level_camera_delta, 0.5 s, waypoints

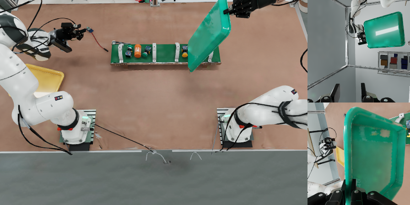R 323 574 579, -83 56 1, 55 82 -17, 10. L -433 778 677, 93 -37 1, 37 93 1, 36. Camera 1068, -1 96 27, 100 1 0

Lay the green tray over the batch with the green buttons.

R419485518508496528490 L500500500500500500501
